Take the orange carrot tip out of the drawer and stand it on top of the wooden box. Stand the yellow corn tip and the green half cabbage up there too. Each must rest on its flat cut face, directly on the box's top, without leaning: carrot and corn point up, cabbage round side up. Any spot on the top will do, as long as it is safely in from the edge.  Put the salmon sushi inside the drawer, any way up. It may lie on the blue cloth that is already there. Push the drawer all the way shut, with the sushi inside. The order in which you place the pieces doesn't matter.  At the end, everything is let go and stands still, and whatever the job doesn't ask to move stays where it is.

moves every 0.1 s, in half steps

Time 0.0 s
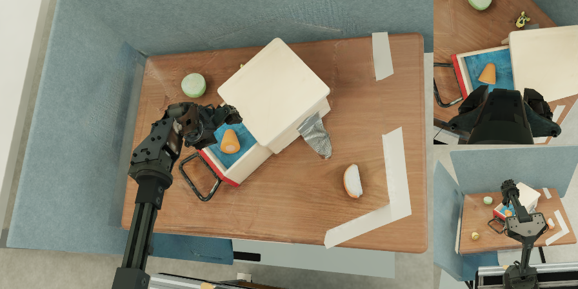C564 R441664306516596524415525454049

R496506501497514507495
R487516496490526512495
R487518498488532514500
R486524499486530513500
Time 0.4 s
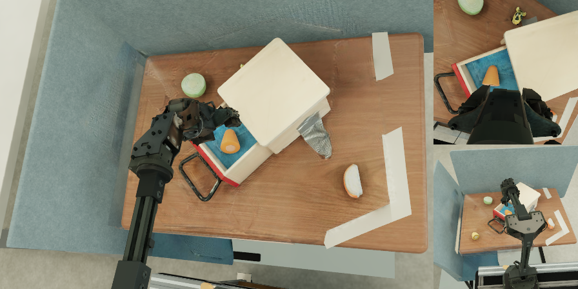C564 R440665306512597519406517471045

R487524498488532512500
R485524497488532512500
R485524497486532511500
R485522497484532511500
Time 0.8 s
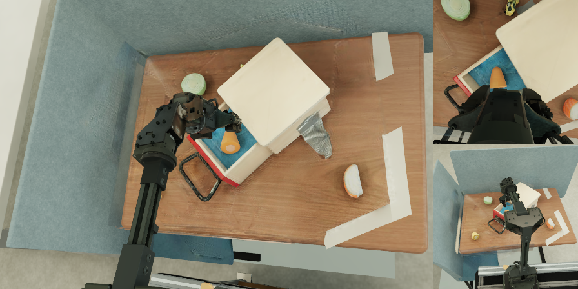C564 R438668306507599510400508495045

R483526497486532511500
R485528495485532509500
R487530496489520506500
R489530496493508503500
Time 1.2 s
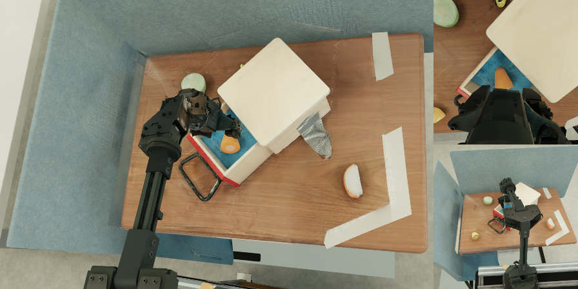C564 R437672306503600502401503515045

R489526496494502501500
R491524494494502501500
R491522494494502503500
R491522496494502503500
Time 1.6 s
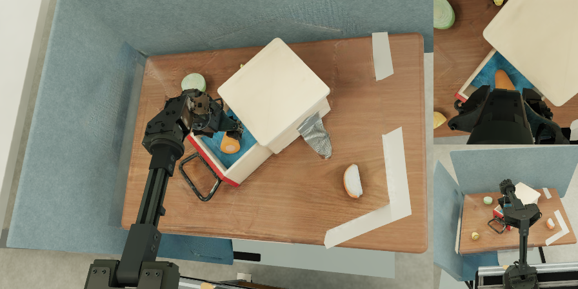C564 R436674307502600501402502518045

R491524494494504501500
R491520494
R493514493
R495510493
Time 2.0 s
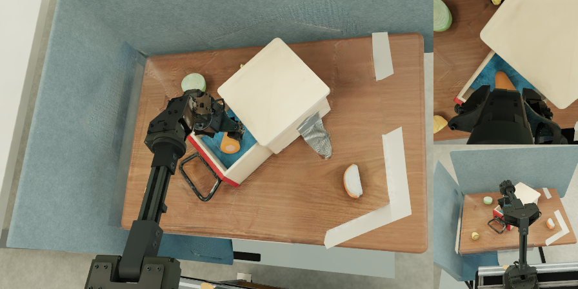C564 R436676307502600501402502521045

R495510493
R495510493
R493508493
R493508493
R494510491
R494510491
R495508493
R493510493
R493508493
R495508493
R495508493
R494522491
R494534489
R495538487
R495528487494496501500
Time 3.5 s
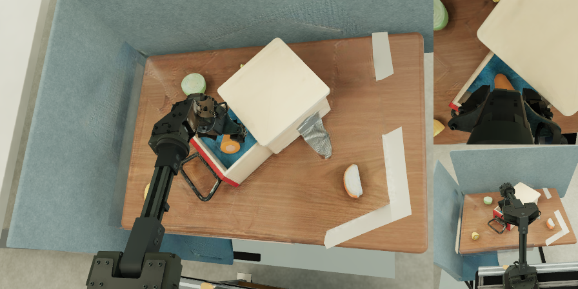C564 R436680307502600501402501521045

R493524487
R493524487
R494526489
R493526487
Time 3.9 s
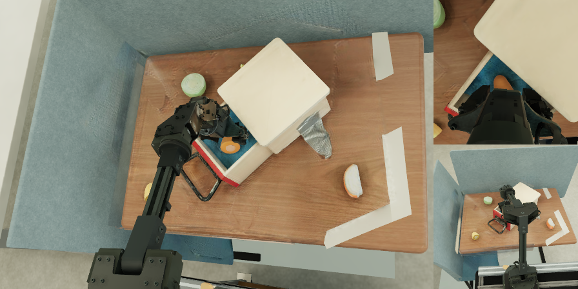C564 R436683307501600501402501520045

R496526489
R496522489
R494516489
R494512489
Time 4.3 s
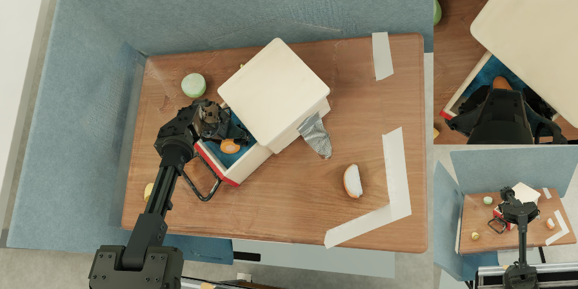C564 R436685306501600501402501520045

R494510489
R494510489
R494508491
R494508491
R494508491
R494508491
R494508491
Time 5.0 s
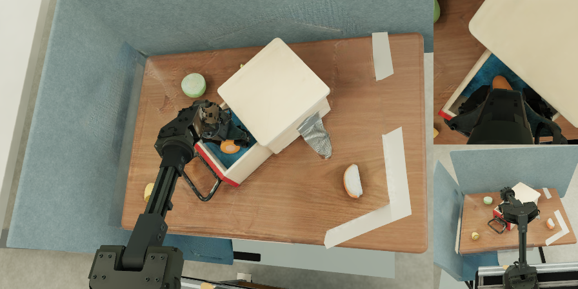C564 R436685306501600500402501520045

R497506494
R497504496
R499504496
R497504496
hold
R498502498500500500494
R500502498500500500494
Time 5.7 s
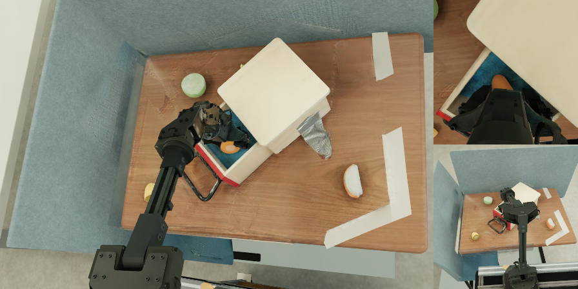C564 R436686305501600500402501520041

R500502498498500500488
R500502498498500500488
R500502498500500500488
R498502498500500500494
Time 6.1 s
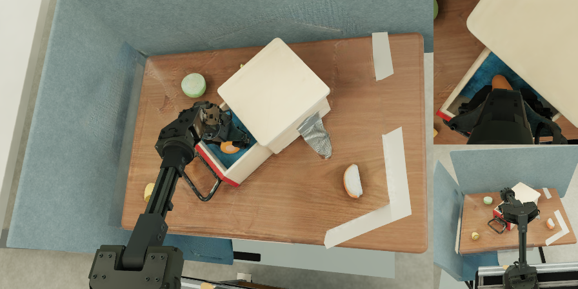C564 R436686305501600500402501520037

R497502496498498500494
R498500498500498500494
R500502498498500500504
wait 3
R498468502504498499500
R497434505508498499500
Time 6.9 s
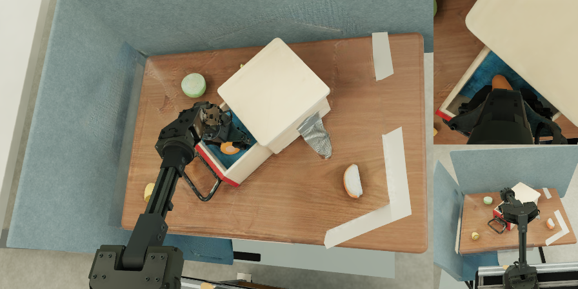C564 R436685304501600498402502520037

R498416511522498496500
R499406518537496493500
R497420517543494492500
R494438513545494492500
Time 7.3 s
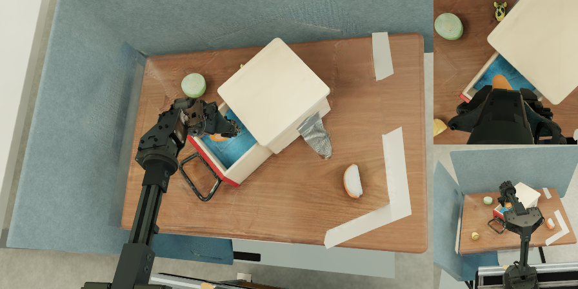C564 R436670308505598521402502518037

R500456510541494492500
R502462512539494493500
R509466517540496495500
R512470518540496495500
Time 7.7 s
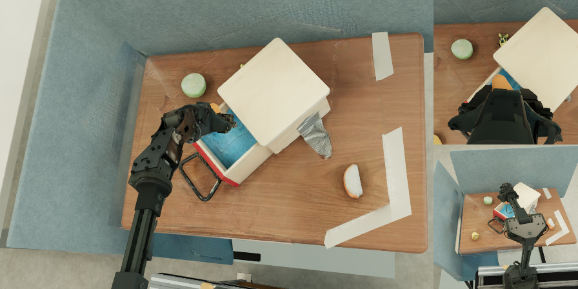C564 R437664312508588547401502514037

R520476521540498495500
R524478522540498497500
R533484522540498497500
R535486524540498497500
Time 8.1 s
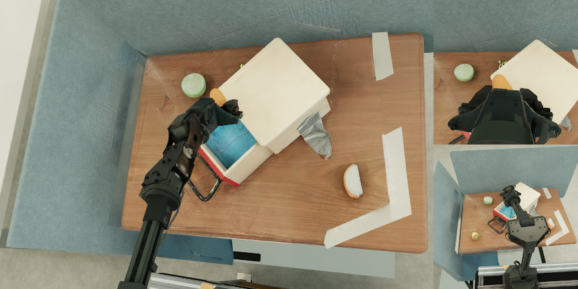C564 R440661317509573567401501512037

R537486524538496499500
R539490523537496501500
R545496522537496503500
R547502522535494504500
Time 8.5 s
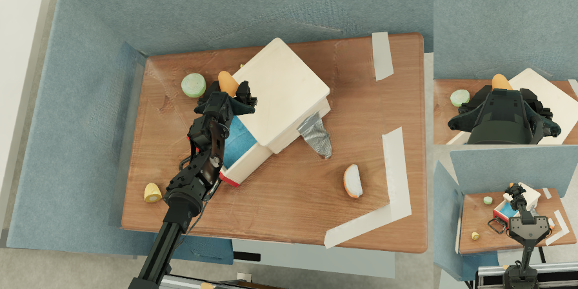C564 R447656323504546589400497505037

R550508519532494506500
R552508517532492506500
R554510514532490508500
R556510514530490511500
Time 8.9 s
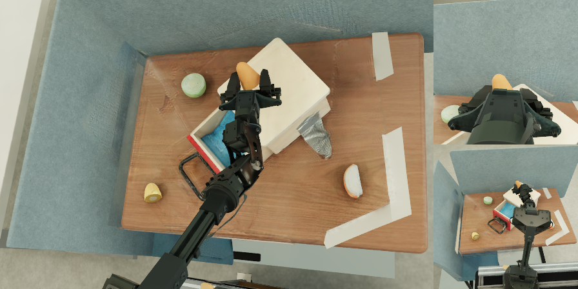C564 R455657327493523597400492495037

R559512513528490509500
R557512512526492507500
R546510508520496507500
R531518504511498504500
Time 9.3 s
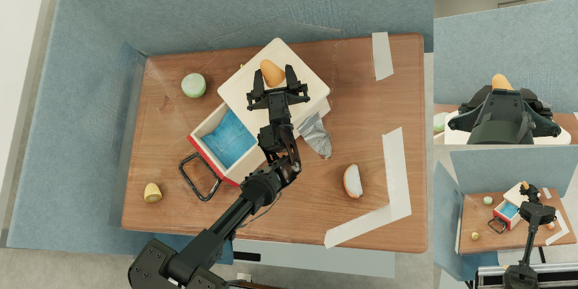C564 R463659328487507599401488488037

R519520503508498500500
R513518502506498501500
R510514500
R510510500504498499500
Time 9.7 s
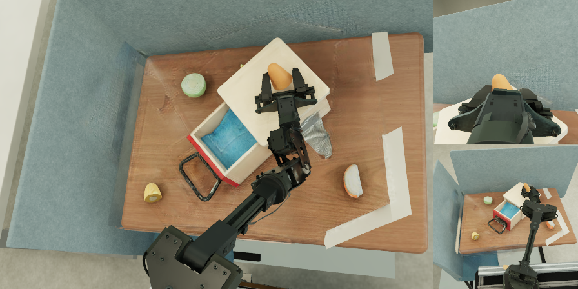C564 R465663328485504599402486486036

R511508502
R511510502506498499500
R509510502
R506506501
